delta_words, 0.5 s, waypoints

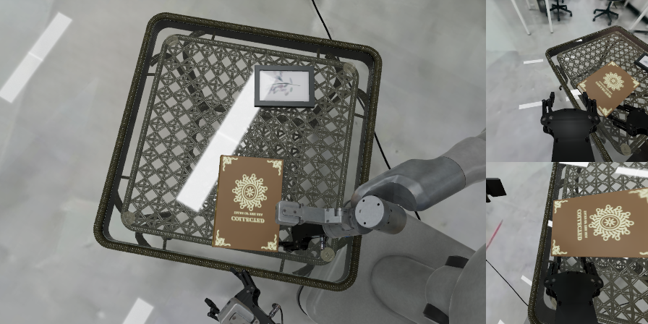R 96 900 19, -63 77 -9, 7 18 98, 49. L -36 794 -95, -63 59 51, 63 0 77, 69. Camera 937, 0 98 20, 100 0 0

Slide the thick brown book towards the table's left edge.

R left 22 down 1 near 4 tipnear 1 cw 5 tipleft 1 open 1
